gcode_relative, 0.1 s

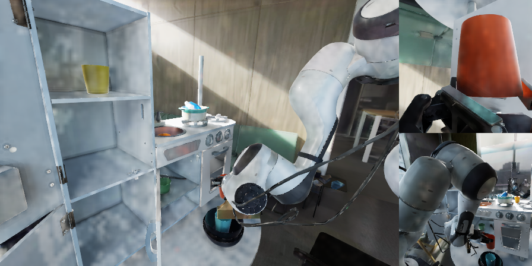R 522 -108 268, 66 -62 -42, 67 74 -4, 74. Camera 131 413 643, 71 -65 -27, -67 -75 4

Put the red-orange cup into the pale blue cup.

G91 G1 X0.1 Y-2.7 Z-9.7 A0.0 B0.0 C-0.6 S34.5
